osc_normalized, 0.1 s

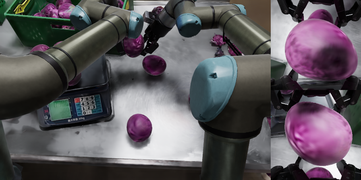R 678 42 175, -4 54 -84, 100 7 -1, 70. L 664 131 192, 3 -17 -99, -99 -17 0, 81. Camera -6 15 859, 55 6 -83, 6 -100 -3

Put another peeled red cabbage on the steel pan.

[0.000, 0.037, 0.008, -0.006, 0.001, 0.010, -0.59, 0.000, 0.037, 0.005, 0.000, 0.000, 0.000, -0.83]
